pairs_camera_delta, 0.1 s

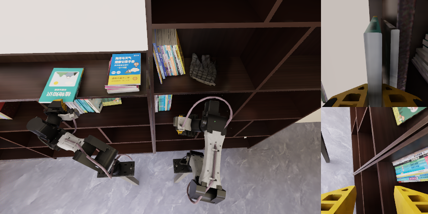R 95 89 753, -66 7 75, 7 -99 15, 40. L -500 -27 761, -2 -86 51, -4 51 86, 10. Camera 1056, 1 -52 -86

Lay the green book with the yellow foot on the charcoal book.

R: position x=+0 y=+0 z=+0 rotation rx=+0.0 ry=+0.0 rz=-0.1 grip=+1 | L: position x=-6 y=+6 z=+9 rotation rx=-0.4 ry=+1.0 rz=-3.4 grip=-10
